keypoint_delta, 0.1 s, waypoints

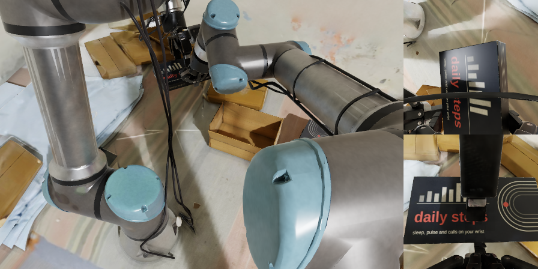R -19 518 708, -20 88 42, 90 0 44, 1. L -58 506 773, 22 87 -44, -38 50 78, 88. Camera 702, 0 73 68, 100 0 0

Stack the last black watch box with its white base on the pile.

R568448480490504478478504482 L522463444521496494551492530
